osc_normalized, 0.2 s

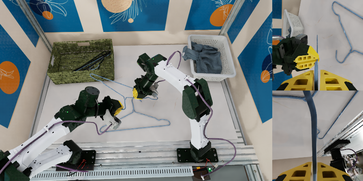R 270 -4 151, -33 51 -79, -92 -35 16, 4. L 183 69 218, 32 -77 -55, -36 44 -82, 4. Camera -167 -5 971, 50 0 -87, -2 -100 -1

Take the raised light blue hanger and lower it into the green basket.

[-0.002, 0.000, 0.004, 0.000, 0.000, 0.000, 1.00, 0.000, -0.003, 0.000, -0.004, -0.003, 0.000, 1.00]
